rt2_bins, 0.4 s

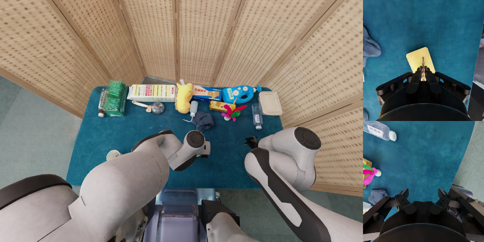R 376 -342 171, 0 0 -100, -94 -34 0, 85. L 372 -42 50, 0 0 -100, -100 -1 0, 8. Camera 253 2 853, 37 3 -93, 9 -100 0

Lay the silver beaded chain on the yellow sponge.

0 128 128 128 128 128 128 0 128 127 128 128 128 128 246
